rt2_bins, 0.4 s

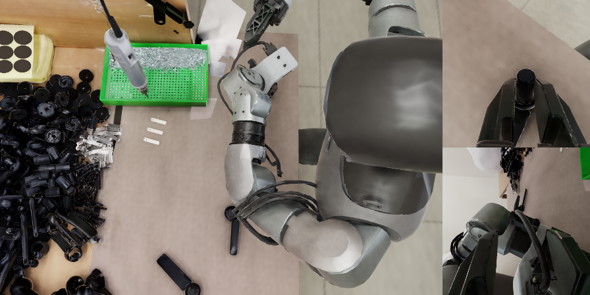R 225 -198 161, 28 93 -22, 1 -23 -97, 39. L 155 -180 39, -34 -47 -81, -78 62 -3, 15. Camera 167 162 756, 7 -23 -97, -95 -30 0

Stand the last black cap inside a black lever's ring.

0 128 128 128 128 128 128 132 132 133 124 97 154 127 255
